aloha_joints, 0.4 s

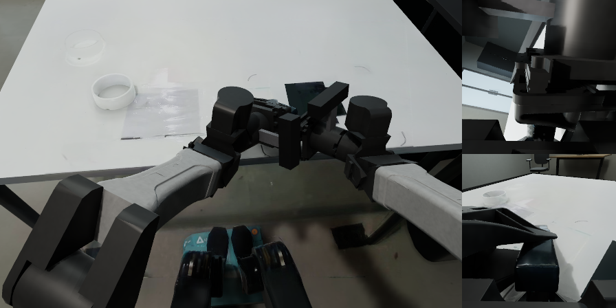R joints 15 122 87 13 -36 -11, 535 -10 11, 57 76 -31, 79 -61 -5, 34. L joints -20 119 81 25 22 72, 573 22 63, 73 -65 -21, -41 -17 -90, 27. Camera 100 67 521, 59 5 -80, 13 -99 3
[-0.343, 2.077, 1.420, 0.429, 0.378, 1.248, 0.37, 0.257, 2.136, 1.518, 0.226, -0.630, -0.185, 0.47]

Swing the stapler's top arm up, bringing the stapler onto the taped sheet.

[-0.236, 2.073, 1.512, 0.380, 0.562, 0.823, 0.33, 0.255, 2.138, 1.521, 0.195, -0.640, -0.203, 0.00]
